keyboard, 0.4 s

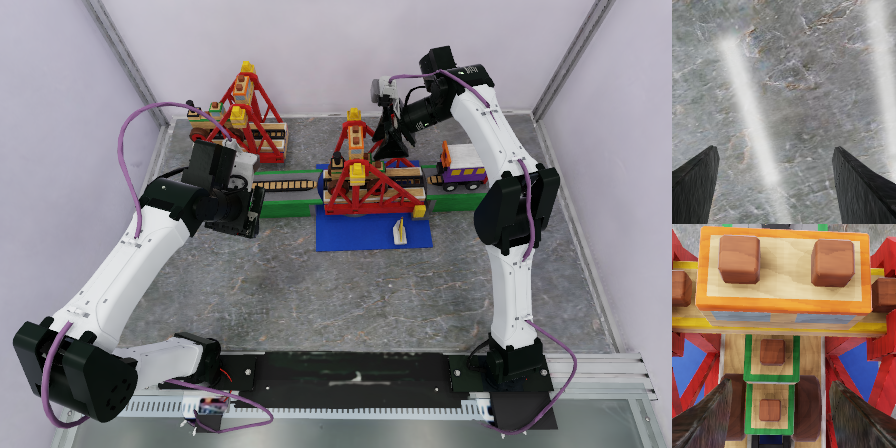R 69 641 559, -87 50 -2, -2 -1 100, 47. L -216 675 380, 14 86 48, 96 -1 -27, 54. Camera 850, -3 87 49, 100 3 0

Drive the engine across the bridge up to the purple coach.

R> s1 L> a4 s4 q2
